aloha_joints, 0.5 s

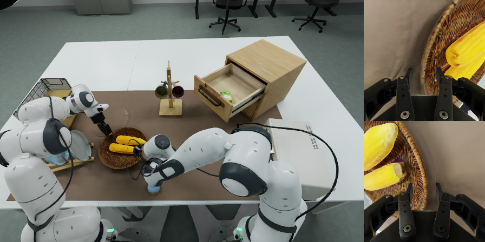R joints 41 24 17 -124 10 178 81, 360 197 30, 20 48 -85, -50 -70 -51, 46. L joints 10 27 -3 -101 -13 97 53, 518 410 29, -44 -34 -83, -50 -68 54, 46. Camera -103 -59 961, 62 1 -79, -1 -100 -2
[0.172, 0.471, -0.058, -1.770, -0.232, 1.699, 0.925, 0.53, 0.719, 0.417, 0.289, -2.170, 0.170, 3.102, 1.411, 0.53]

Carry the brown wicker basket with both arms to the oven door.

[0.163, 0.456, -0.046, -1.784, -0.234, 1.702, 0.923, 0.53, 0.720, 0.419, 0.289, -2.168, 0.170, 3.102, 1.411, 0.53]
